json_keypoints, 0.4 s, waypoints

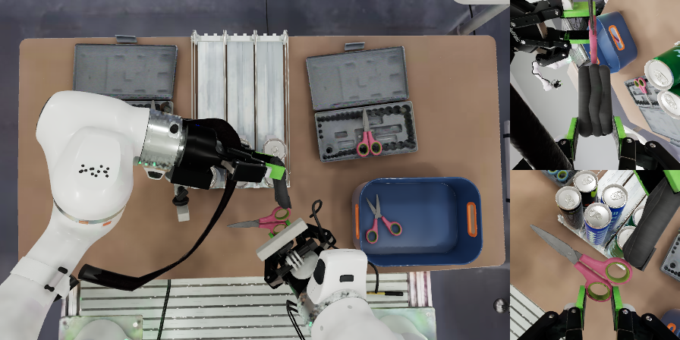R 350 -67 208, 43 27 -86, 59 -80 5, 34. L 474 -45 267, -19 -91 -36, 44 25 -86, 43. Camera 442 1 856, 5 -3 -100, -1 -100 3
{"right": {"points": [298.7, -99.4, 311.9, 334.4, -45.9, 207.1, 366.2, -89.1, 209.6]}, "left": {"points": [497.4, 64.1, 310.5, 488.1, -37.2, 239.5, 460.6, -53.2, 294.1]}}

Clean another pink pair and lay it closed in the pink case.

{"right": {"points": [298.8, -99.3, 311.8, 344.4, -59.3, 207.8, 356.4, -75.6, 208.8]}, "left": {"points": [495.1, 66.1, 310.1, 477.3, -40.5, 256.8, 467.5, -46.2, 276.3]}}
